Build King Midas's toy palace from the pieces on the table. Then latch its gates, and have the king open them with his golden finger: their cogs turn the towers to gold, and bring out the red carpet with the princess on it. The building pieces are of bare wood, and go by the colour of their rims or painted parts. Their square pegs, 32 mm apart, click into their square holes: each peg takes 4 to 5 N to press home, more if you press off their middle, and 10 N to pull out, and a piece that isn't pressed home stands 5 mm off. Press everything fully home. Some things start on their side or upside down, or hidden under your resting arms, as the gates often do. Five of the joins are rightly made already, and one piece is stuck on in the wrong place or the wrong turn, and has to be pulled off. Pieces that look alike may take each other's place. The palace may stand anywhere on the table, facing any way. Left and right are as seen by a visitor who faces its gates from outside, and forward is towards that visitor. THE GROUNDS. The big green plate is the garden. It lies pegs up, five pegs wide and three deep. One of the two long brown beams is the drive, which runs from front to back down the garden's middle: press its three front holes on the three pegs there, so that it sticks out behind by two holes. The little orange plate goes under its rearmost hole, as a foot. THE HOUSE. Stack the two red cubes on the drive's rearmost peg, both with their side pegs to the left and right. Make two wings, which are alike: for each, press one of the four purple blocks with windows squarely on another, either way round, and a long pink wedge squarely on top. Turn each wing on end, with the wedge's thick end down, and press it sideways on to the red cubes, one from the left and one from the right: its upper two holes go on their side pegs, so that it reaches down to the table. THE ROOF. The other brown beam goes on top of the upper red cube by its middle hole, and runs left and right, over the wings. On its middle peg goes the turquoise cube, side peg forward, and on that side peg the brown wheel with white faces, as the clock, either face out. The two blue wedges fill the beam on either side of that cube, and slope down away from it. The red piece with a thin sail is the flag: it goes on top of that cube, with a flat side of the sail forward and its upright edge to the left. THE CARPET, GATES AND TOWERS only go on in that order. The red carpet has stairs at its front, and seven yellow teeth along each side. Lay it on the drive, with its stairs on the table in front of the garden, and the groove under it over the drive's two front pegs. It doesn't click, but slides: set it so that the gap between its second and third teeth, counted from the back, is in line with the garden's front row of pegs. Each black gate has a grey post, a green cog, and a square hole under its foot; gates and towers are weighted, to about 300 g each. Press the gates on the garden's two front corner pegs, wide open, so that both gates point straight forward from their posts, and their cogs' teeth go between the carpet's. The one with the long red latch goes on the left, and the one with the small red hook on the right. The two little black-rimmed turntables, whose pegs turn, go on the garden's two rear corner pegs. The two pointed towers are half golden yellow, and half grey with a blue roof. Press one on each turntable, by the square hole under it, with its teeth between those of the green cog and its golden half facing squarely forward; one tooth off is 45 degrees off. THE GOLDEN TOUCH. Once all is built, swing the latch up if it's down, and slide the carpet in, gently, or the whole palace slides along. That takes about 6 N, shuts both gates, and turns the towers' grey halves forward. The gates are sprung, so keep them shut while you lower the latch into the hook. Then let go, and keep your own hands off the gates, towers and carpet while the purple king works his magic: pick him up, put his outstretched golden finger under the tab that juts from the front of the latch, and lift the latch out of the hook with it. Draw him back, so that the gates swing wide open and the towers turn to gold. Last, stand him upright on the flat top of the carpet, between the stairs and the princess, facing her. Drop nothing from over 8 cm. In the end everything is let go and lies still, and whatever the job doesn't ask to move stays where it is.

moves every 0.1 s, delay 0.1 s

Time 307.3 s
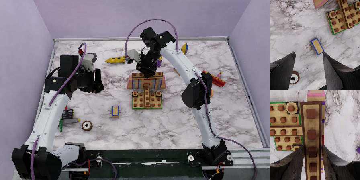C560 R516709393458590495499505600031 L463689366543570557590474464049

R498481505504498509490
R499482503503498508490
R500481502502498508490
R500481502502498508490
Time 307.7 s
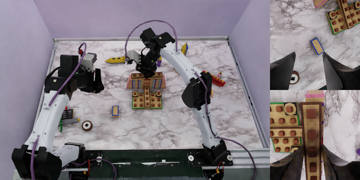C560 R515710394457590496499504600031 L463689366543570557590474464049

R500481502502498508490
R500481502502498508490
R500481502502498508490
R500481502502498508490
R500482501502498507490
R499484500502498506490
R497488499502499504490
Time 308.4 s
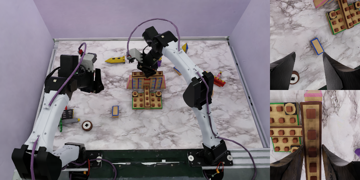C560 R516707395453588496498503600031 L463689366543570557590474464049

R496495498
R497499498
R498500498
R498499498
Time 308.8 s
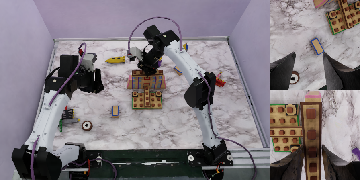C560 R516705395451587497497502600031 L463689366543570557590474464049

R498498498
R498498498
R498497498
R497497499
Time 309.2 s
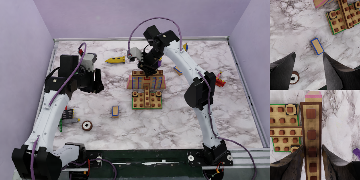C560 R516706395452587497497502600031 L463689366543570557590474464049

R497497499
R497497499
R498497499
R497497499
R498497499
R498499500
R499502501502500501490
R500505501
R500507502503501502490
R499503504503501502490
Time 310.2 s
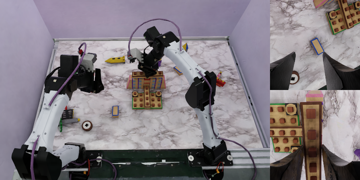C560 R516708394452587496497503600031 L463689366543570557590474464049

R498500505503501502490
R498497506503501502490
R499498504
R500498502
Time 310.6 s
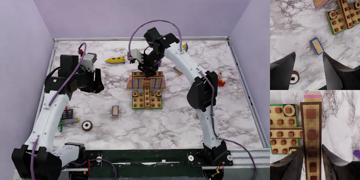C560 R516708395450587498497500600031 L463689366543570557590474464049

R501498501
hold
hold
hold
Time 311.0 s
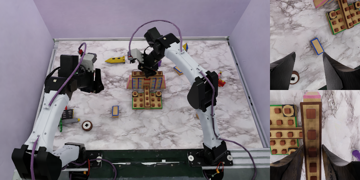C560 R516708395450587499498499600031 L463689366543570557590474464049

hold
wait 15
R500504500
R500506500499500499490
R500507500
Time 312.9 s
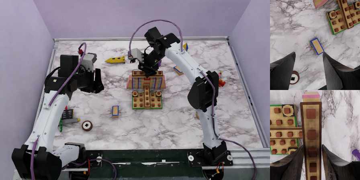C560 R516708395450587499498500600031 L463689366543570557590474464049

R499505501499500499490
R499507501
R499509501498500499490
R499511501497500498490
R499513501497500498490
R499515501497500498490
R499518501496500498490
R503525498495500496490
R507533495494501494490
R510541492492501491490
R514545490490501489490
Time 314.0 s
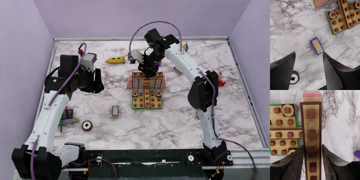C560 R516711395450587498498501600031 L463689366543570557590474464049

R517544488489501487490
R520550485487501485490
R519549485488501485490
R519549486488501485490
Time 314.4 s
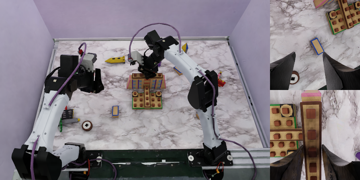C560 R516712395450587498498501600031 L463689366543570557590474464049

R519548486488501485490
R519548485487501486490
R514537489490501489490
R509525493494500492490
R505514497497500495490
R500503501500500499490
R500498501
R499493501500500500490
R499493501
R499493501
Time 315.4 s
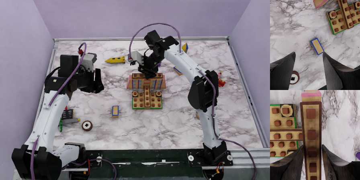C560 R516712395450587498498501600031 L463689366543570557590474464049

R499497502
R498500503
R498500503
R498500503
R498500503
R498500503
R498500503
R498500503
R498500503
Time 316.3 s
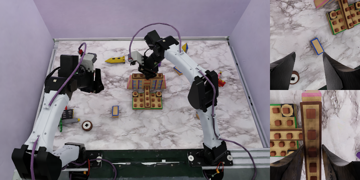C560 R516712394451587498498502600031 L463689366543570557590474464049

R499499502
R499499502
hold
hold
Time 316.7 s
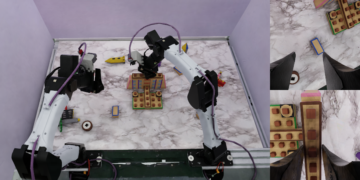C560 R516712395451587498498501600031 L463689366543570557590474464049

hold
hold
R500499500501500500518
R500499500500500500518
R500499500500500500517
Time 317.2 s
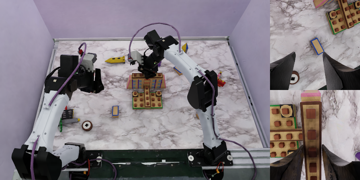C560 R516712395450587498498501600039 L463689366543570557590474464049

hold
R502504497
R503506496
R503506496
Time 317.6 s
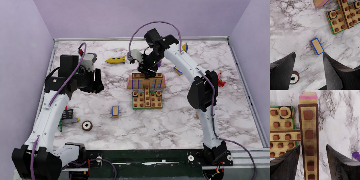C560 R515710396449586500499499600048 L463689366543570557590474464049

R502497497
R501489498
R502477497
R502472496
R513482489494507495528
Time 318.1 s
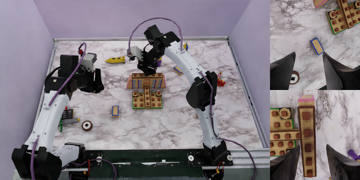C560 R514704398448585502499497600048 L463689366543570557590474464049

R523493485490514492528
R531504481486521489521
R535500484488525488500
R537492486492527489500
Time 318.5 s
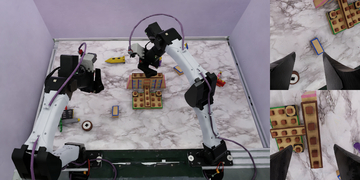C560 R518703395452588500509505599076 L463689366543570557590474464049

R536485487495527490500
R535483486496528491500
R533484489497528491500
R532489489497528491500
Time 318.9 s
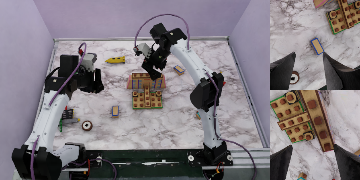C560 R526701391461592503534512593076 L463689366543570557590474464049

R532492490498529491500
R532493489498529491500
R531491490500529491500
R530490492501529492500
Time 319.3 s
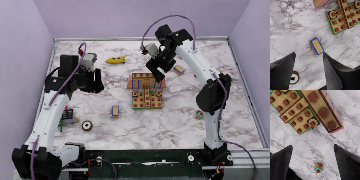C560 R535700386470595505557514581076 L463689366543570557590474464049

R530492491501529492500
R530494490501529492500
R530495490502529492500
R530496490503530492500
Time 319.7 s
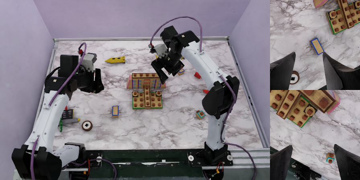C560 R542699382478597509577511563076 L463689366543570557590474464049

R530496490503530492500
R529496490504530492500
R529497490504530492500
R530499489505530492500
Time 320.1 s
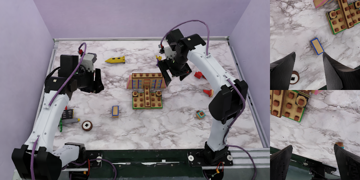C560 R549698377487598512591507540076 L463689366543570557590474464049

R530499489505530492500
R530500490506530492500
R530500491506530492500
R530503490507529492500
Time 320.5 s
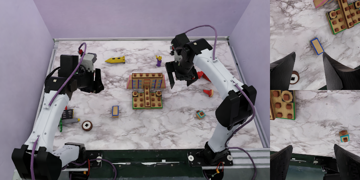C560 R556698372496599515599502514076 L463689366543570557590474464049

R530504490507529491500
R531504489507530491500
R531504490508530491500
R532505490509530491500
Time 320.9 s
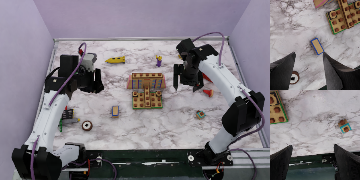C560 R562700367505598517599497488076 L463689366543570557590474464049

R532506490509530491500
R532506490510529491500
R532507490510529491500
R533509490510529490500
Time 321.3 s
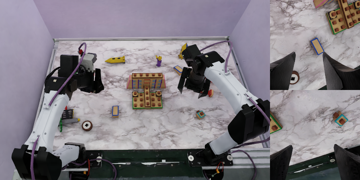C560 R569702363514597519592494462076 L463689366543570557590474464049

R533510490511529490500
R533513491511529490500
R534514490512529490500
R534516491513529489500
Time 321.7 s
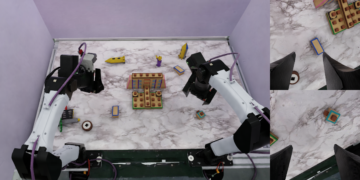C560 R575705358523595520579494439076 L463689366543570557590474464049

R534518491513529489500
R532521493513526489500
R530522496512523490500
R526521498511519490500
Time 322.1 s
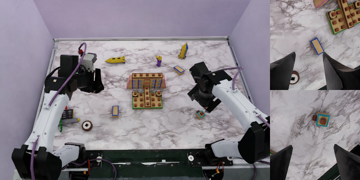C560 R582711353533592520561496421076 L463689366543570557590474464049

R521518501509513491500
R517515503507509492500
R515513504505505493500
R514511504504504493500
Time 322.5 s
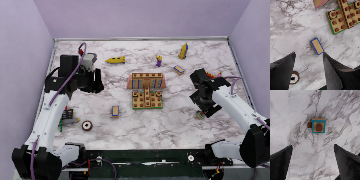C560 R585717352537591521551499414076 L463689366543570557590474464049

R514509502503503493500
R513509501503502492500
R514509500502501492500
R514510499502501492500
